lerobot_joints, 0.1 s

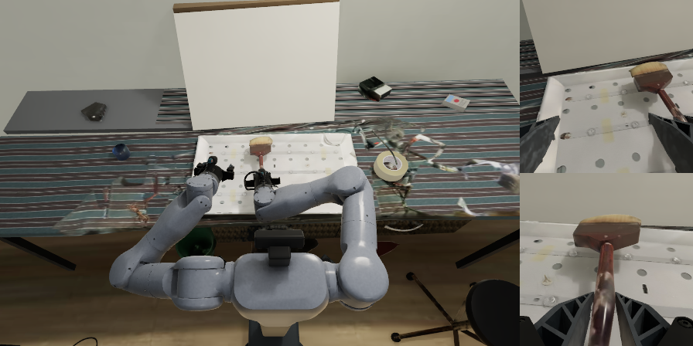R joints -3 -79 -31 -98 111 -24 -73, 516 49 74, 89 5 -45, 7 -100 3, 17. L joints 74 -33 -77 -135 -103 49 63, 459 205 206, 82 -9 -56, -12 -99 -3, 78. Camera -164 27 1131, 54 2 -84, 0 -100 -3
{"right_j1.pos": -3.2, "right_j2.pos": -79.2, "right_j3.pos": -30.7, "right_j4.pos": -98.1, "right_j5.pos": 111.0, "right_j6.pos": -24.2, "right_j7.pos": -73.2, "right_grip.pos": 22, "left_j1.pos": 74.0, "left_j2.pos": -33.0, "left_j3.pos": -76.5, "left_j4.pos": -135.2, "left_j5.pos": -102.6, "left_j6.pos": 48.5, "left_j7.pos": 62.5, "left_grip.pos": 100}

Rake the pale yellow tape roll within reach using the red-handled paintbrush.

{"right_j1.pos": -8.4, "right_j2.pos": -82.9, "right_j3.pos": -32.0, "right_j4.pos": -92.4, "right_j5.pos": 108.9, "right_j6.pos": -27.3, "right_j7.pos": -71.9, "right_grip.pos": 0, "left_j1.pos": 74.0, "left_j2.pos": -33.0, "left_j3.pos": -76.5, "left_j4.pos": -135.2, "left_j5.pos": -102.6, "left_j6.pos": 48.5, "left_j7.pos": 62.5, "left_grip.pos": 100}
